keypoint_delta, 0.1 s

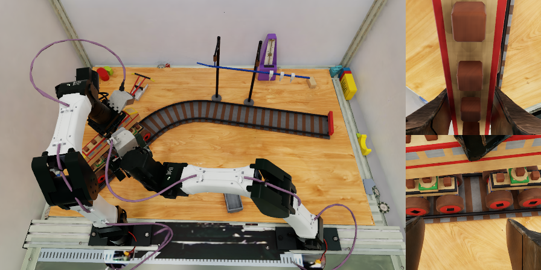R -264 765 389, -68 27 68, 71 0 71, 73. L -336 791 483, 12 97 22, 77 5 -64, 31. Camera 953, -2 86 51, 100 2 0

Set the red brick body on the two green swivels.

R500500500503500503497500497 L499510504491499503510502486
